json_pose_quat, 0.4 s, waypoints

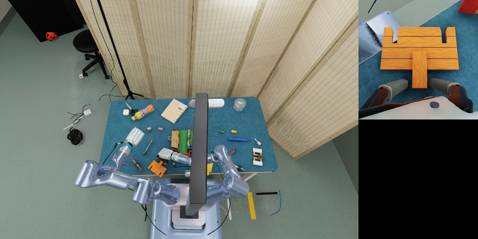R 265 189 11, -41 28 -87, 57 82 0, 31, tips -6 70 134, -4 124 141, -12 86 85, -30 86 81, -49 91 78. L 352 317 271, 33 5 -94, 82 -51 26, 35, tips -8 66 135, -6 124 142, 5 86 85, 23 87 81, 41 93 78. Camera -154 43 1403, 49 1 -87, -1 -100 -1
{"right": {"position": [0.265, 0.189, 0.011], "rotation": [0.247, -0.286, -0.923, -0.076], "gripper": 0.031, "thumb": [-0.006, 0.070, 0.134], "index": [-0.004, 0.124, 0.141], "middle": [-0.012, 0.086, 0.085], "ring": [-0.030, 0.086, 0.081], "little": [-0.049, 0.091, 0.078]}, "left": {"position": [0.352, 0.317, 0.271], "rotation": [0.061, 0.855, 0.491, 0.156], "gripper": 0.035, "thumb": [-0.008, 0.066, 0.135], "index": [-0.006, 0.124, 0.142], "middle": [0.005, 0.086, 0.085], "ring": [0.023, 0.087, 0.081], "little": [0.041, 0.093, 0.078]}}

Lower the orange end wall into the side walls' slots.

{"right": {"position": [0.265, 0.189, 0.010], "rotation": [0.242, -0.289, -0.923, -0.079], "gripper": 0.000, "thumb": [-0.006, 0.074, 0.132], "index": [-0.004, 0.120, 0.140]}, "left": {"rotation": [0.062, 0.854, 0.493, 0.155], "gripper": 0.041, "thumb": [-0.008, 0.068, 0.135]}}
